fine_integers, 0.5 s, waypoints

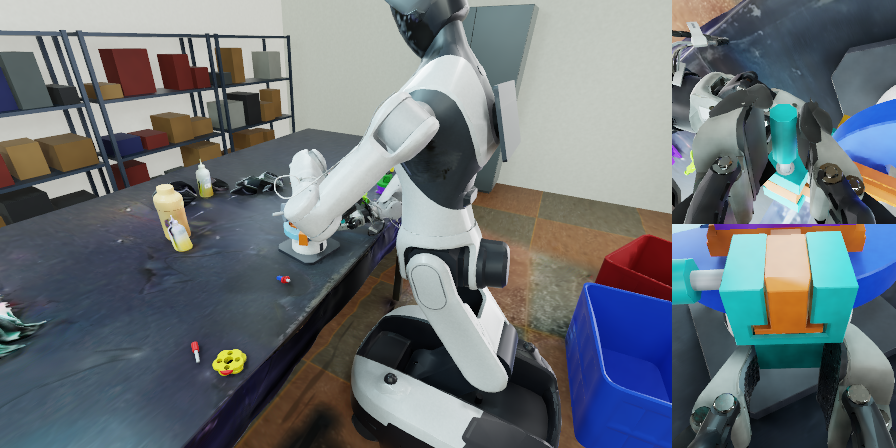R 324 23 67, 57 81 -14, 82 -58 -1, 34. L 271 60 123, -28 -39 -88, 49 72 -48, 14. Camera -279 985 684, 46 -75 -47, -85 -53 0
32414,2331,6668,-17794,-9121,-15426,3441,27069,6048,12292,-8600,-27671,7025,1402

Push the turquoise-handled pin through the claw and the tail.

32403,2565,6669,-17797,-9099,-15390,0,28419,5173,12313,-8621,-27793,7061,0
